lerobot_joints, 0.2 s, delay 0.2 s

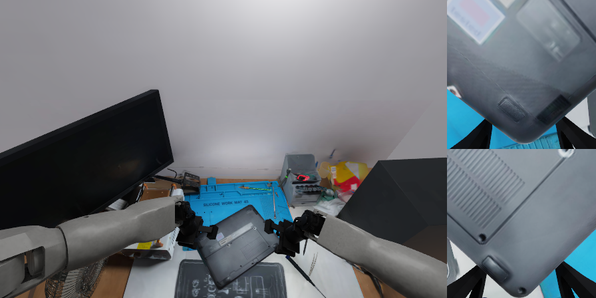R joints -31 -45 68 84 -10 -32 39, 498 -161 27, 8 35 -93, 97 -23 0, 65. L joints 51 42 -92 -80 2 21 49, 506 156 28, -5 -20 -98, -97 22 0, 60. Torso joints -177. Base. Camera 157 61 875, 71 -1 -71, 0 -100 2
{"right_j1.pos": -31.1, "right_j2.pos": -44.9, "right_j3.pos": 68.2, "right_j4.pos": 84.3, "right_j5.pos": -9.9, "right_j6.pos": -32.1, "right_j7.pos": 39.4, "right_grip.pos": 72, "left_j1.pos": 50.9, "left_j2.pos": 41.9, "left_j3.pos": -92.3, "left_j4.pos": -80.4, "left_j5.pos": 1.9, "left_j6.pos": 21.3, "left_j7.pos": 49.2, "left_grip.pos": 66, "t1.pos": -176.6, "forward.pos": 0.0, "left.pos": 0.0, "turn_left.pos": 0.0}

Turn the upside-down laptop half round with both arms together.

{"right_j1.pos": -30.9, "right_j2.pos": -43.9, "right_j3.pos": 67.9, "right_j4.pos": 85.3, "right_j5.pos": -10.9, "right_j6.pos": -30.4, "right_j7.pos": 40.0, "right_grip.pos": 66, "left_j1.pos": 49.7, "left_j2.pos": 40.8, "left_j3.pos": -90.1, "left_j4.pos": -81.2, "left_j5.pos": 1.7, "left_j6.pos": 20.0, "left_j7.pos": 49.2, "left_grip.pos": 60, "t1.pos": -176.6, "forward.pos": 0.0, "left.pos": 0.0, "turn_left.pos": 0.0}
